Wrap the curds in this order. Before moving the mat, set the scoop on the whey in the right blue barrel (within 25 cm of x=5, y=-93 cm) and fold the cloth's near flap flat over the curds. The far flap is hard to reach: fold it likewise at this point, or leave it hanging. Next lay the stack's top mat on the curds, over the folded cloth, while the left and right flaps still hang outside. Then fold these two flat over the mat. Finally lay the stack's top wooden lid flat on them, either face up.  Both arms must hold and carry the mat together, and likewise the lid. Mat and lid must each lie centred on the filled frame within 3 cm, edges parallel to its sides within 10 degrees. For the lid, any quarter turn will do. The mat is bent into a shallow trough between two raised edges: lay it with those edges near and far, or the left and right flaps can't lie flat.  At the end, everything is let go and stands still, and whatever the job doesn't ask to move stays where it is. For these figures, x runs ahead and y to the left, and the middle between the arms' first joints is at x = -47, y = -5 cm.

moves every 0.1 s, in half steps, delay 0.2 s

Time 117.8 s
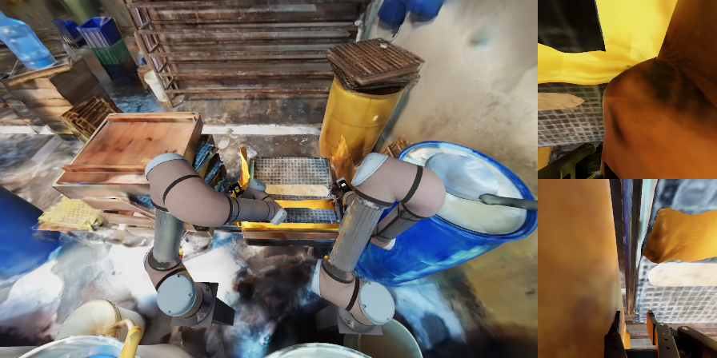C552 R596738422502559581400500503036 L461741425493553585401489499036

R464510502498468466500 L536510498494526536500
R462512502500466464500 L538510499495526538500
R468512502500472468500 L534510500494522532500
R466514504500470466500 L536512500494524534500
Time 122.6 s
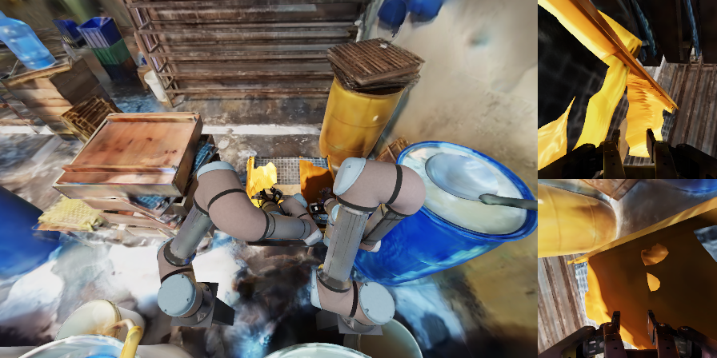C552 R567741410494565576477573436036 L488742410483559579469421553036

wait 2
L501488512506496494500
L499450542519486481500
L488388587539468459500
L465310635562448434500
L466330619556454440500
L429264641575438421500
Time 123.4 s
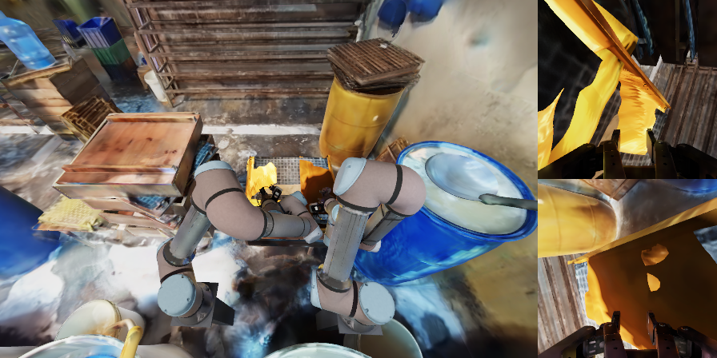C552 R568740410494565576477573436036 L488736415483555582461420545036

L437316604558452438500
L388246620579436417500
L404300589562450436500
L342226593586430412500
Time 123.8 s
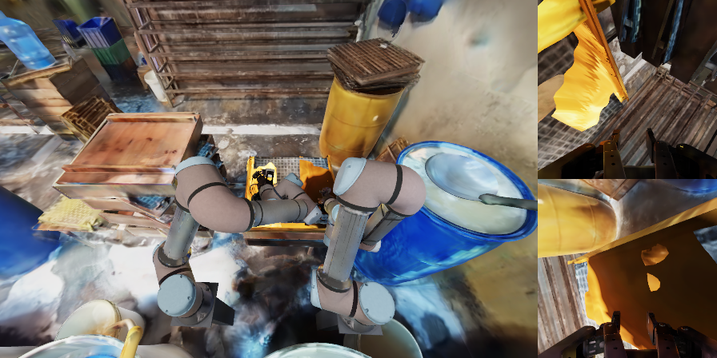C552 R568740410494565576477573436036 L482712430477537590431428512036

L368286565568444431500
L299218553594424408500
L338284531573440429500
L375340516557456446500
